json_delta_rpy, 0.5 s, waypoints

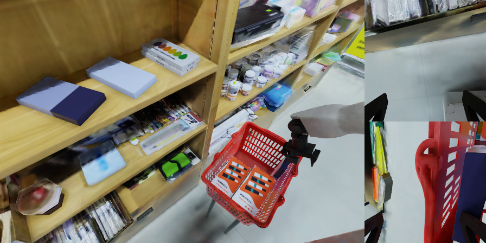R 205 -657 -382, -47 -7 -88, 85 23 -47, 89. L 313 280 -546, 49 7 -87, -7 -99 -12, 83. Base. Head -34 50. Camera 182 17 373, 53 -36 -77, -56 -83 0

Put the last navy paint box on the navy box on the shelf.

{"right": {"position": {"x": 15.5, "y": 1.6, "z": 8.0}, "rotation": {"roll": 2.2, "pitch": -3.7, "yaw": -0.9}, "grip": 0.77}, "left": {"position": {"x": 1.0, "y": 0.4, "z": 0.4}, "rotation": {"roll": -0.4, "pitch": 0.1, "yaw": 0.0}}, "head": {"pan": 0.0, "tilt": 0.1}}
